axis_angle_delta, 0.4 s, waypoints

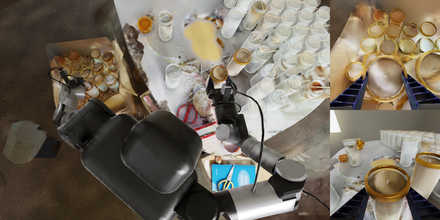R 495 -8 140, 72 68 -15, 69 -73 0, 66. L 69 715 -242, 19 61 -77, 95 -30 0, 66. Camera 60 -39 1023, 17 14 -98, 62 -79 0

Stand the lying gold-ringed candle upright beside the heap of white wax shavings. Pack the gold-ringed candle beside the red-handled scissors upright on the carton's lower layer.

right position: -0.1 -0.1 -0.3; rotation: -0.37 0.92 -0.13 0.4; gripper: 10.3
left position: 0.0 -0.2 -0.3; rotation: -0.99 -0.12 0.08 0.4; gripper: 8.3
